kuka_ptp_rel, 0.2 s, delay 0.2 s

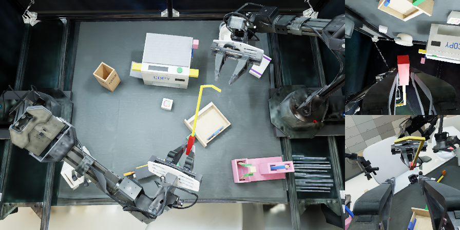R joints -47 6 35 81 108 -114, 32 -153 265, -89 45 8, 41 86 -30, 34. L joints -36 39 -29 59 89 61, -150 -55 197, 73 -45 -51, 37 89 -26, 15. Camera -236 -4 906, 25 0 -97, -1 -100 0

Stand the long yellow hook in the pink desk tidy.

R: GRIP(33.1)
L: PTP_REL {A1 0.66, A2 1.32, A3 -0.57, A4 2.09, A5 -0.52, A6 -0.49}
L: GRIP(0.0)
